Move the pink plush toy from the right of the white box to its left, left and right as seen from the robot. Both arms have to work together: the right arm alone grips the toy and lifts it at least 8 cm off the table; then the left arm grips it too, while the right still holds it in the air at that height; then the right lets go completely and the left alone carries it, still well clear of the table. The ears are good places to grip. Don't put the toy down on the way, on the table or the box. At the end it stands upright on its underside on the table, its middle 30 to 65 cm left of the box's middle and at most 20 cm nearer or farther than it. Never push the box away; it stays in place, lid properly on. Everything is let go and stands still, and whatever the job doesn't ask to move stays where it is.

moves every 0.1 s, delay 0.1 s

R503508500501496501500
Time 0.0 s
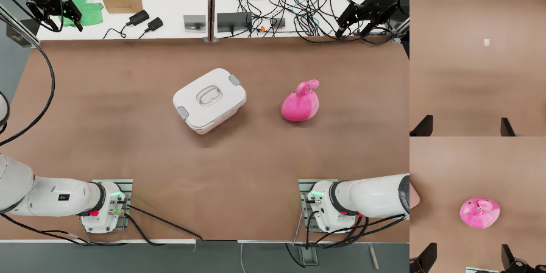C571 R621624378497599490599504510084e636562267 L368632397498600491600502504084e375570285

R506515500502492502500
R510524500504485504500
R514530499506481505500
R516531497507478507500
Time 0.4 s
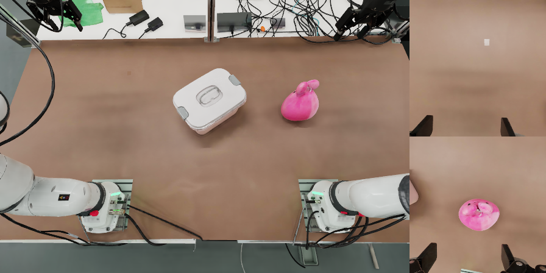C571 R622629380497600491598505519084e637562266 L368632397498600491600502504084e375570285

R515529494508477508500
R512525492508477509500
R510523491509477509500
R509522492509476509500
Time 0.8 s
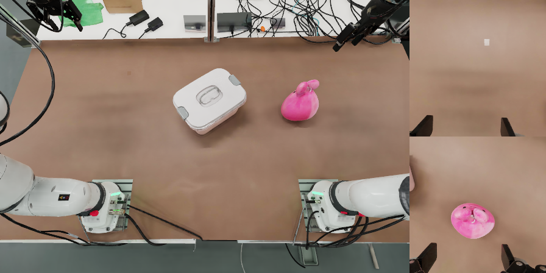C571 R627639380493600496590508542084e638561263 L368632397498600491600502504084e375570285

R508522493509476509500
R508522493509476509500
R507522494509476508500
R507521494509476508500
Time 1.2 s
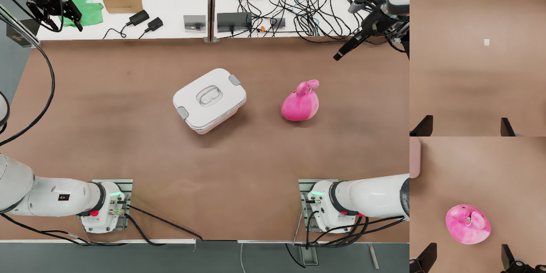C571 R630647380486599500576511564084e639561260 L368632397498600491600502504084e375570285

R506521495508476508500
R505521495508476509500
R505521496509476509500
R504523498509476509500
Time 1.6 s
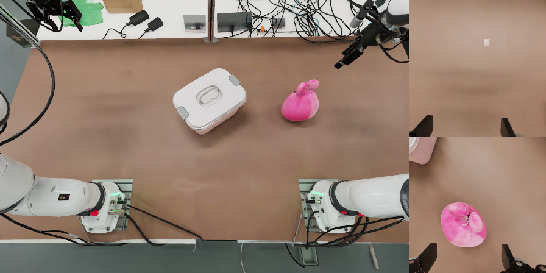C571 R633654379479598502557510582084e641561260 L368632397498600491600502504084e375570285

R504524499509477508500
R503527500508477508500
R502529502508476508500
R500530503508478507500
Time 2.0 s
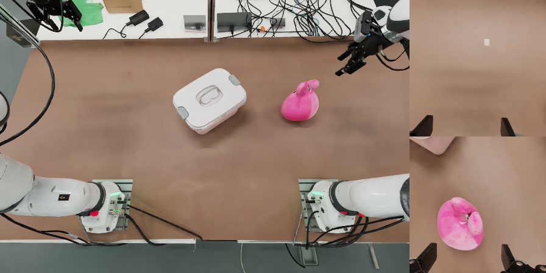C571 R635662377471596503534507594084e642561261 L368632397498600491600502504084e375570285

R499528505507481506500
R498524505506485505500
R497517505504490504500
R496512505504493503500
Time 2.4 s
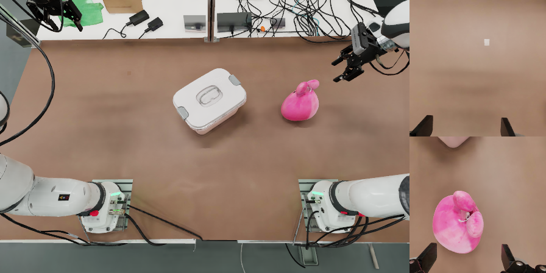C571 R636670377466594502516504599084e642561265 L368632397498600491600502504084e375570285

R495510504503495503500
R494509504503496503500
R494509504503496503500
R495510504503497503500
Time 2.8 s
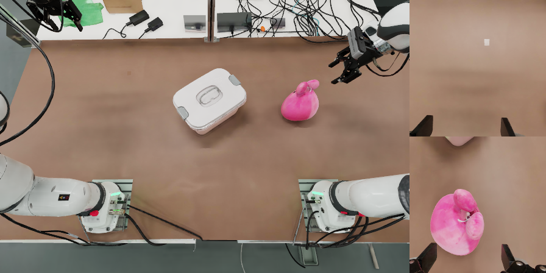C571 R635673377465594501510503599084e641562267 L368632397498600491600502504084e375570285

R496510504503497503500
R496508504503498502500
R497505504502498502500
R497502504
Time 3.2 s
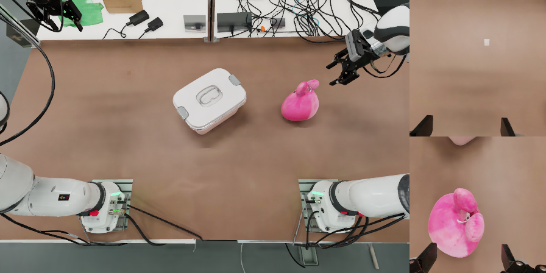C571 R635676377464593501507502600084e641562269 L368632397498600491600502504084e375570285

R497500504
R497500504
R497500504
R498500503
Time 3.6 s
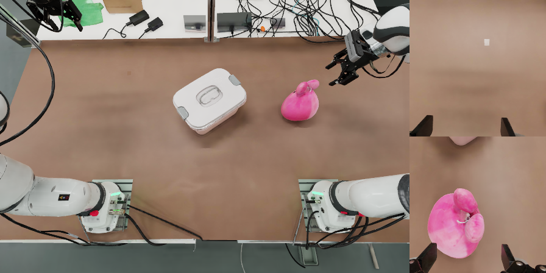C571 R634676378463593501506501600084e641562269 L368632397498600491600502504084e375570285

R499500503
hold
hold
hold
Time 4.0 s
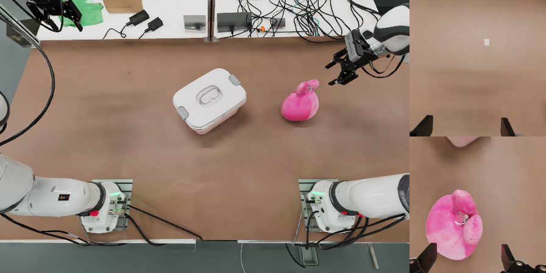C571 R634676378462593502506500600084e641562269 L368632397498600491600502504084e375570285

hold
R495511501
R490522502
R485534502
R483542501
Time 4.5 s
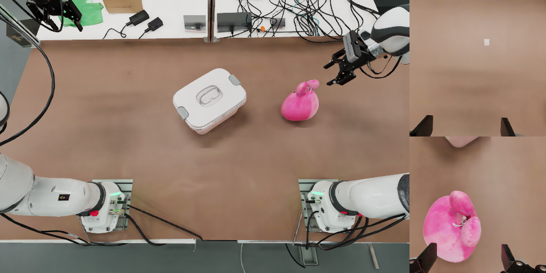C571 R632679379462592503506500600084e641563271 L368632397498600491600502504084e375570285

R483541500
R485537499
R488528499
R490521498
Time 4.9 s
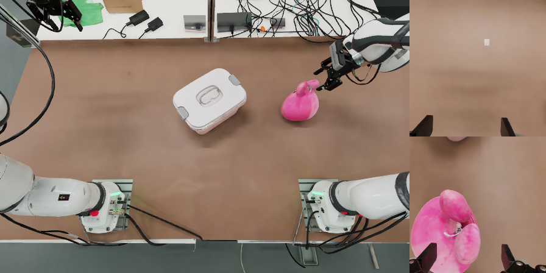C571 R628691380462593502506500600084e638565277 L368632397498600491600502504084e375570285

R493511498501500500460
R495505497501500500460
R497500497501500500460
R497499496500499500460
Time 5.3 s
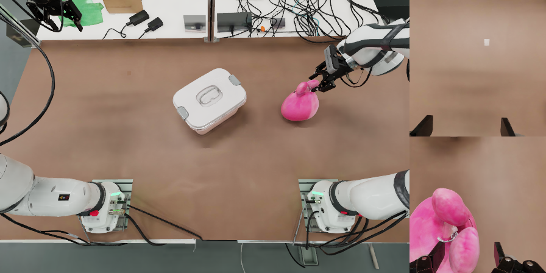C571 R627695380463593502506500600059e637566280 L368632397498600491600502504084e375570285

R497499496500499500460
R497499496500500500460
R498499496500500500470
R499499496500500500470
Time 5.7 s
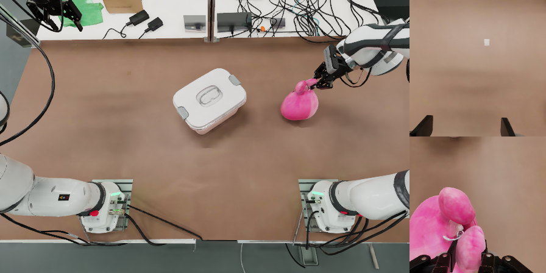C571 R626695380463593502506500600030e637566280 L368632397498600491600502504084e375570285

R500499496500500500470
R501499496
R501500497
R501500497
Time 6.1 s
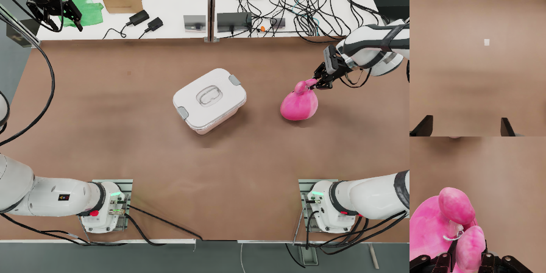C571 R626695380463593503506499600030e637566280 L368632397498600491600502504084e375570285

hold
R502487499 L514498498499497499500
R502474500 L527495497498494498500
R502460500 L541492495498491497500
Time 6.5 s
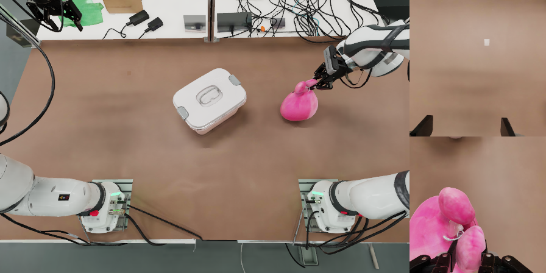C571 R626695379463593503506499600030e638565278 L369632397498600491600502505084e375570285

R502449500 L551490494497489496500
R502444499 L553488493496488496500
R501442501498502499490 L553486493496486495500
R501442501498504499490 L551486494496485495500
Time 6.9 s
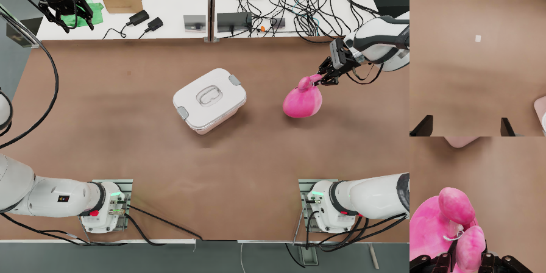C571 R625683379462592504505498600030e639563272 L382630395502599489599500515084e377571285

R500443502498505499490 L551487495495485495500
R501457502498504499490 L538490497496489496500
R498458502497505498490 L538491498496488496500
R494457502497506498490 L540491498496487495500
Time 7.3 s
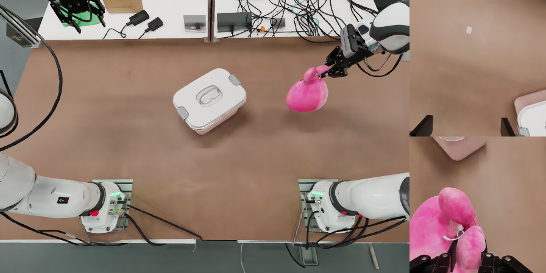C571 R624669379461592506508497600030e641561264 L395627393508599486596497529084e379571285

R490452502497507498490 L545490497495485494500
R492460503497505498490 L536491497496489495500
R487460502497506498490 L537490497495488496500
R482461502497507498490 L538490497495487495500
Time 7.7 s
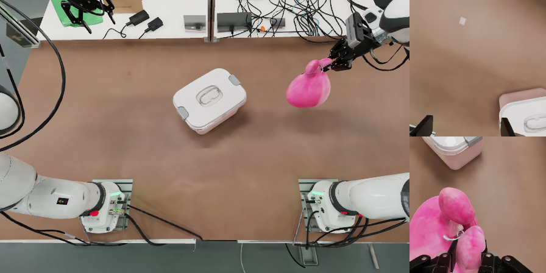C571 R620658379461592507513498599030e641560259 L406626393514598485591494541084e381571286

R477459503497508498490 L543489496495485495500
R481466503498506498490 L535491497496489496500
R476469503498507498490 L535491497496489496500
R471471502498508498490 L537490497495487495500
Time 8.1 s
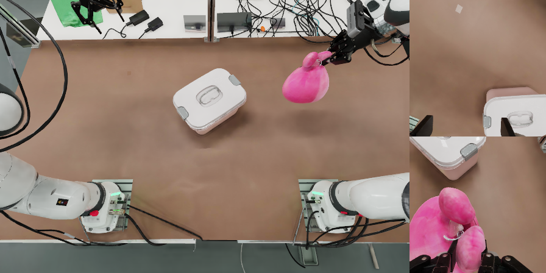C571 R613649379461592509519498598030e641560255 L416624391519597484585492553084e382572287

R465471502497509497490 L542489497495485494500
R472476503498507497490 L534491498496488496500
R469479505498508497490 L535492498496488496500
R466482506499509498490 L537491499497487495500
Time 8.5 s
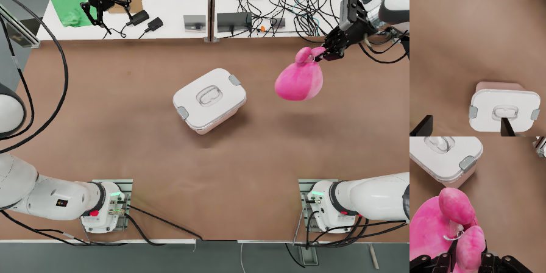C571 R603644378462592510525500597030e640560253 L425622390525595482577491563084e383572287

R461483507499511498490 L542490500497485494500
R469485508500509498490 L534492501498488496500
R466486508500509498490 L535492499497488496500
R464487508500510498490 L537492498497487495500
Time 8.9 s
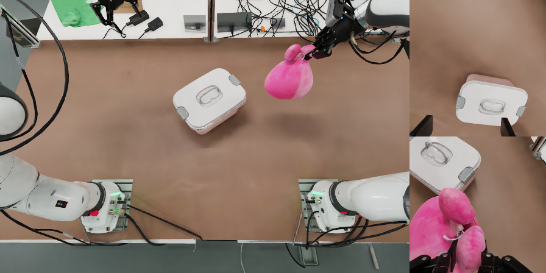C571 R592641378463592512533501595030e638560252 L435620389531594483568491573084e385572287

R459487508500511498490 L542491498496485494500
R467488509500509498490 L534493498497488495500
R464489509500509498490 L535493496497488495500
R462489511500510498490 L537493496497486495500
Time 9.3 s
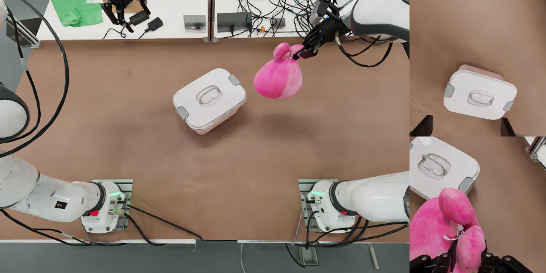C571 R581639377464592515540501592030e637560252 L444618389536592484558491581084e386572286

R457489513500511498490 L542493495496484494500
R464491513500508499490 L534494494497488495500
R461492514500508499490 L535494492497488495500
R459493516500509499490 L537492491496487495500
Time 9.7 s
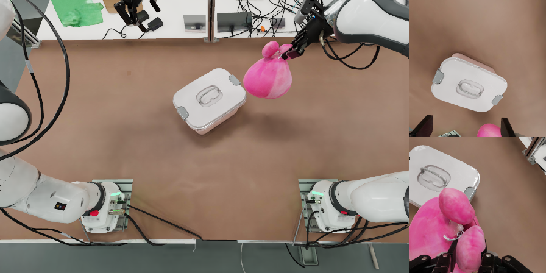C571 R570638376466592518547500588030e635560252 L454616389542590487547491588084e388572286

R453492516500510499490 L541490490496484494500
R460493516500508499490 L533492490497488495500
R458492515500508499490 L535492489497487495500
R457492516500508499490 L537490488496486495500
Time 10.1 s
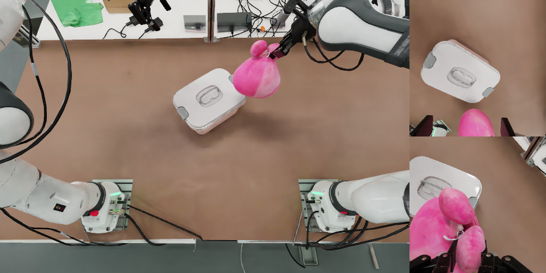C571 R559637376468593520553500585030e633560255 L465615389547588490535493594084e389572285

R452491517500509499490 L542489487496484494500
R459492516500507500490 L533490487497488495500
R457492516500507500490 L535491486497488495500
R456492517500508500490 L537492486497487495500
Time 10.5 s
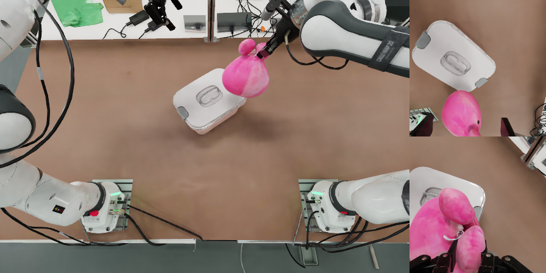C571 R548636375469593521558500582030e630561259 L477613388551586493522495597084e391572284

R452491517501508500490 L543492487496485495500
R459492516501507500490 L534494487497489496500
R462493516501506500490 L534497487497490496500
R468494517500505500490 L532500490497490496500
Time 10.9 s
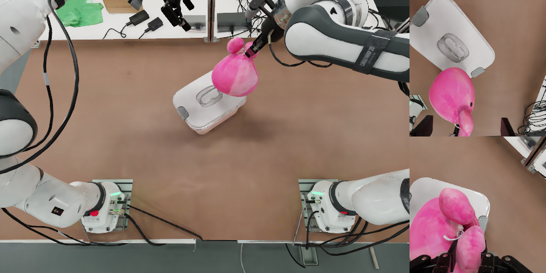C571 R537635376471593523562500578030e627562263 L488612386554584497510497599084e394572283

R471494517500505500490 L532502492497490496500
R473494516500504500490 L531503492497492496500
R479495515500504500490 L523502494498494497500
R485495514500503499490 L519504496499496497500
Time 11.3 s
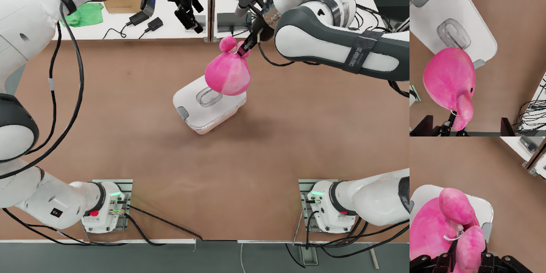C571 R531634376470593524564501577030e625563266 L497613385557582500502499600084e395572282

R490495513500503499490 L516506498499497498500
R493495512500503499490 L515507498499497498500
R494496511500503499490 L514507498499497498500
R494496511500503499490 L514506498
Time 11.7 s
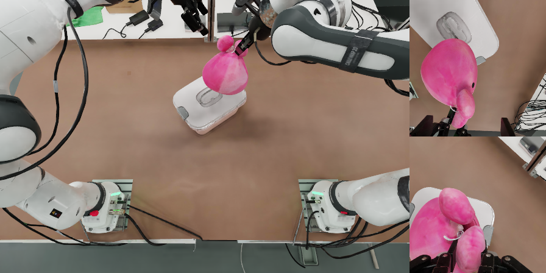C571 R529634377470592524564501577029e624563268 L500615384557582501499500600084e397572282

R494496510 L513505498
R495496508 L513505498
R498496506 L512504498
R500496503 L510503498
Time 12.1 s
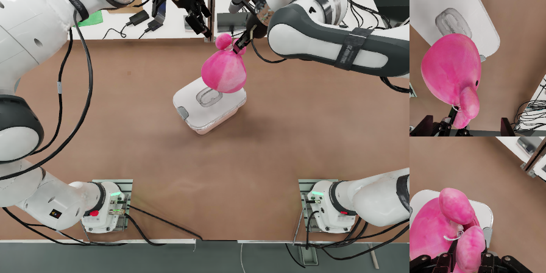C571 R527634379472593524566500575029e623564270 L503616384558582501498500600084e397573283

R502497500 L507501498
R502498498 L506500498
R502499497 L505499499
R502500497 L505499499
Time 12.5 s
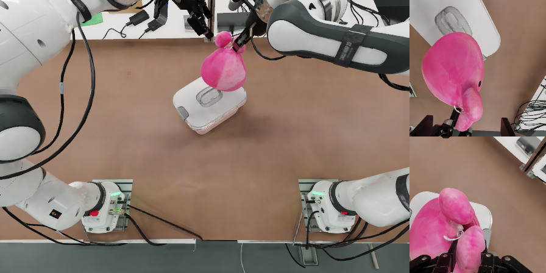C571 R527633380472593525566500575029e623565271 L504617384558582501498500600084e398573283

R502500498 L504499498
R503500498 L503500498
R503500498
R503500498
